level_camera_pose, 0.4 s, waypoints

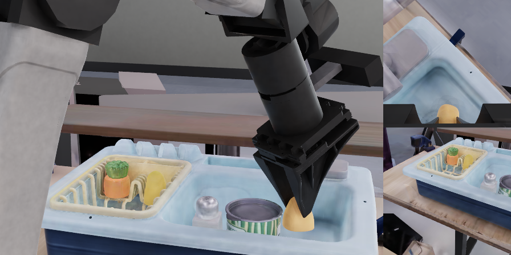R 121 271 626, 39 89 24, 53 0 -85, 23. Camera 356, 0 28 96, 100 0 0
R530568406539589524553500415023

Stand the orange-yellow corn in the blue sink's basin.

R533573408542588523550499413000
